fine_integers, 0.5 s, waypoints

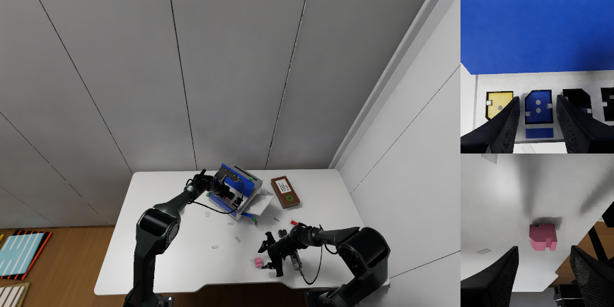R 167 -102 51, -7 49 -87, -99 -12 1, 57. L 456 58 134, 41 -34 -85, -64 -77 0, 39. Camera -84 59 985, 67 -3 -74, -3 -100 2
16689,-10206,5056,-20562,18277,5540,5741,45608,5778,13450,26787,-9769,7742,3862

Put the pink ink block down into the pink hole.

16632,-9067,2129,-20522,18126,5437,4754,45608,5778,13449,26788,-9755,7747,3995
